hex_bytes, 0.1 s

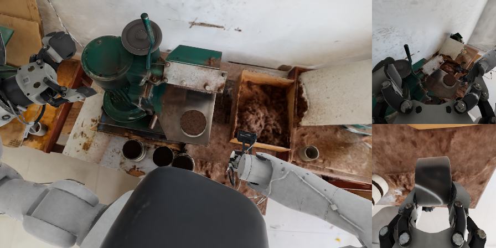R 222 868 49, 4 98 17, 97 0 -24, 54. L -197 361 211, 87 2 48, 48 -11 -87, 120. Camera 988, 0 97 24, 100 0 0

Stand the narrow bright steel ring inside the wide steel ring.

800800800800800800B6D74B8567E177E70F932000
